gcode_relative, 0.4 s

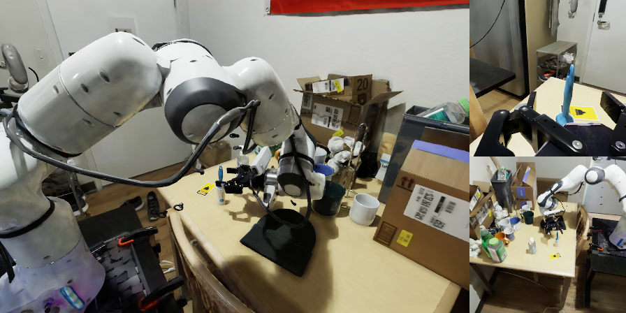R 482 115 120, -53 84 -15, 84 54 1, 84. Camera 108 -485 579, 52 72 -47, 82 -58 2

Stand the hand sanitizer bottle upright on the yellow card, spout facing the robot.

G91 G1 X15.4 Y-15.8 Z36.5 A-8.2 B-1.0 C-4.3 S84.0
